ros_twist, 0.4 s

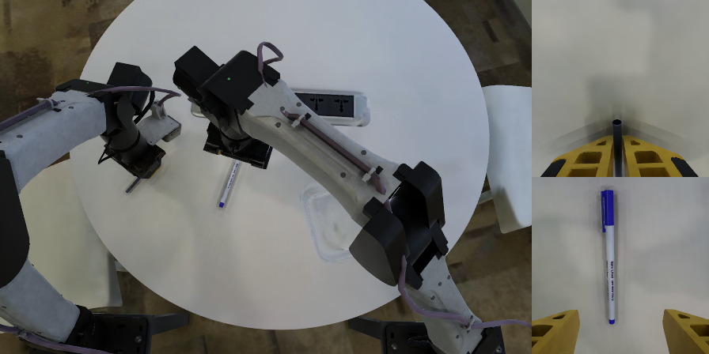R 323 52 98, 6 6 -100, -26 -96 -7, 53. L 321 250 13, -5 1 -100, -57 -82 2, 4. Camera 71 -8 725, 31 2 -95, 3 -100 -1

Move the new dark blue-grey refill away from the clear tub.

right_twist: {linear: {x: 0.001, y: 0.002, z: -0.002}, angular: {x: 0.00, y: 0.01, z: 0.00}}
right_gripper: {position: 0.053}
left_twist: {linear: {x: 0.001, y: 0.000, z: -0.001}, angular: {x: 0.00, y: 0.00, z: 0.00}}
left_gripper: {position: 0.000}
